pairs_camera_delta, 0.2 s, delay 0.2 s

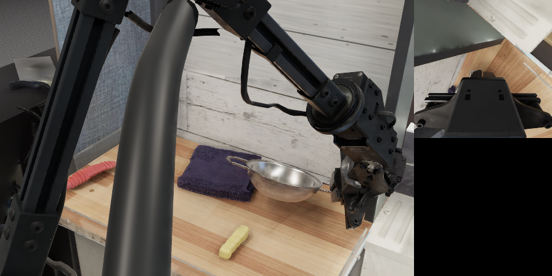R 160 64 615, 3 34 94, -1 94 -34, 4. Camera 409, 0 -87 -49

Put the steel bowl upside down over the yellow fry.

position x=-20 y=-44 z=-17 rotation rx=-15.0 ry=-3.4 rz=-18.8 grip=-4
